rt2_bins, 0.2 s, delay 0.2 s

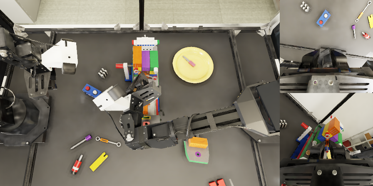R 101 8 193, 96 -8 -28, 15 -68 71, 9. L 79 276 198, 1 0 -100, -98 -18 -1, 27. Camera -119 9 684, 32 0 -95, -1 -100 -1

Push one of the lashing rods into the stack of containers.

0 129 128 129 129 127 124 255 128 128 128 128 128 128 148
